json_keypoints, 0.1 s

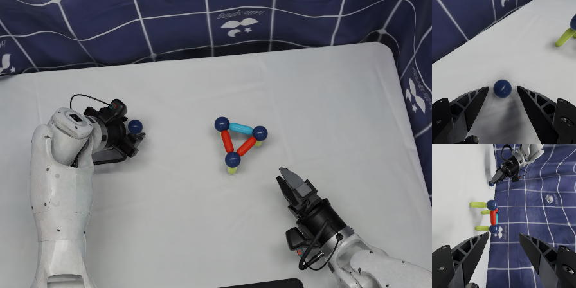R 350 -137 113, 86 50 -7, 6 4 100, 56. L 525 183 28, 38 -44 -81, -76 -65 0, 54. Camera 19 42 1229, 35 -4 -94, -11 -99 0
{"right": {"points": [246.4, -198.0, 121.0, 347.4, -138.9, 74.7, 351.9, -136.0, 150.4]}, "left": {"points": [479.8, 236.2, 125.9, 496.8, 159.1, 28.2, 553.0, 207.4, 28.0]}}

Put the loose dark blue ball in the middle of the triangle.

{"right": {"points": [242.6, -200.8, 122.6, 343.5, -141.9, 75.7, 348.3, -138.9, 151.6]}, "left": {"points": [482.6, 231.4, 123.1, 499.0, 154.6, 25.2, 555.2, 202.1, 25.0]}}
